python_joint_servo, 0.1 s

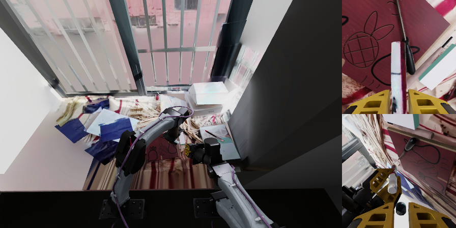R joints 12 52 23 -9 -25 109, 258 -103 136, 62 57 -54, -72 14 -68, 10. L joints -39 122 106 -73 -6 -88, 333 -22 100, 7 6 -100, 75 -67 2, 14. Camera -54 -26 821, 63 1 -78, -1 -100 -2
right.servo_j([0.205, 0.900, 0.408, -0.153, -0.443, 1.894])
right.gripper.move(0.010)
left.servo_j([-0.686, 2.135, 1.856, -1.272, -0.099, -1.527])
left.gripper.move(0.014)

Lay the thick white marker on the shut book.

right.servo_j([0.238, 0.955, 0.371, -0.033, -0.406, 1.920])
right.gripper.move(0.002)
left.servo_j([-0.701, 2.163, 1.853, -1.278, -0.082, -1.570])
left.gripper.move(0.000)
